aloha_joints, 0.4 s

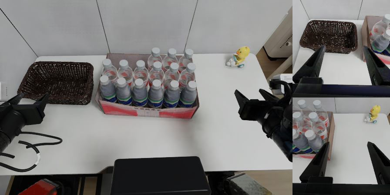R joints 16 62 -70 37 -14 9, 223 -304 299, 91 -1 -42, -1 -100 0, 65. L joints -22 64 -73 38 19 -10, 231 294 297, 91 -2 -42, -2 -100 1, 65. Camera -16 -10 708, 49 -1 -87, -3 -100 0
[-0.380, 1.123, -1.266, 0.667, 0.333, -0.179, 0.71, 0.283, 1.081, -1.225, 0.648, -0.238, 0.150, 0.71]

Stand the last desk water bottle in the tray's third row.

done
